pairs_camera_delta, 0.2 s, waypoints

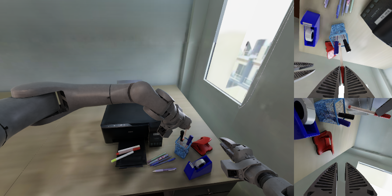R 394 229 617, 6 -14 99, -21 -97 -13, 24. L 209 146 629, 52 37 77, -60 -48 64, 10. Base. Camera 675, 0 -86 -51

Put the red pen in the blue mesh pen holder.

R: position x=+0 y=+0 z=+0 grip=+1 | L: position x=-1 y=+24 z=+16 rotation rx=+0.2 ry=+0.0 rz=+0.0 grip=-4
